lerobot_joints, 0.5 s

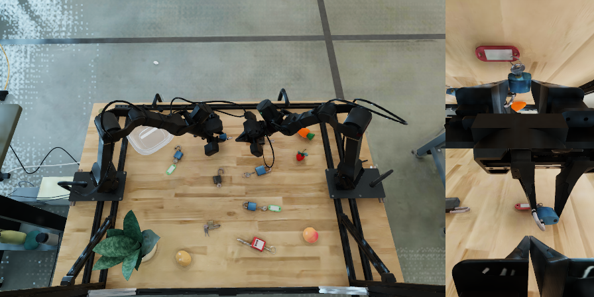R joints -36 111 48 19 -34 -28, 182 -54 51, -9 82 -57, 99 11 0, 0. L joints 37 117 63 7 17 18, 206 14 32, 8 -70 -71, 99 11 1, 30. Camera -312 10 1037, 42 0 -91, -1 -100 -1
{"right_j1.pos": -36.5, "right_j2.pos": 110.8, "right_j3.pos": 48.2, "right_j4.pos": 19.3, "right_j5.pos": -34.2, "right_j6.pos": -27.5, "right_grip.pos": 0, "left_j1.pos": 37.3, "left_j2.pos": 117.4, "left_j3.pos": 62.5, "left_j4.pos": 6.7, "left_j5.pos": 16.7, "left_j6.pos": 18.3, "left_grip.pos": 38}

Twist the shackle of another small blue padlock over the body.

{"right_j1.pos": -34.4, "right_j2.pos": 114.0, "right_j3.pos": 53.6, "right_j4.pos": 17.9, "right_j5.pos": -32.8, "right_j6.pos": -25.9, "right_grip.pos": 0, "left_j1.pos": 37.3, "left_j2.pos": 117.4, "left_j3.pos": 62.5, "left_j4.pos": 6.7, "left_j5.pos": 16.7, "left_j6.pos": 18.2, "left_grip.pos": 23}
